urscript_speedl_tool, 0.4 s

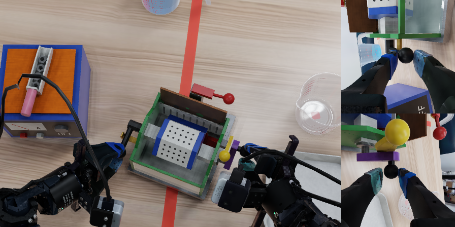R 119 817 218, -33 58 75, 27 -70 66, 19. L -83 851 228, 68 44 59, -18 88 -44, 20. Camera 913, 0 94 33, 100 0 0

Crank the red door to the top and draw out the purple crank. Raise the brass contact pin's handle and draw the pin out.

speedl(in_tool([0.028, -0.047, -0.036, 0.00, 0.00, 0.00]), a=5) # right
rq_move(209) # right
speedl(in_tool([0.000, 0.000, 0.000, 0.00, 0.00, 0.00]), a=5) # left
rq_move(209) # left
